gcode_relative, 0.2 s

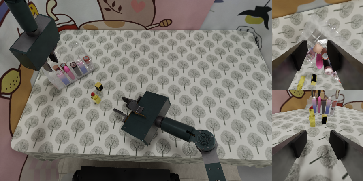R 428 -21 44, 45 79 -42, 87 -50 0, 45. L 568 251 98, 3 21 -98, 98 -18 -1, 37. Camera 237 -92 527, 47 4 -88, 4 -100 -2

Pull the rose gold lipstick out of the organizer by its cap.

T1 G91 G1 X0.0 Y0.0 Z0.0 A0.0 B0.0 C0.0 S44.9
T2 G91 G1 X-0.1 Y1.0 Z-0.1 A0.0 B0.0 C0.0 S37.5
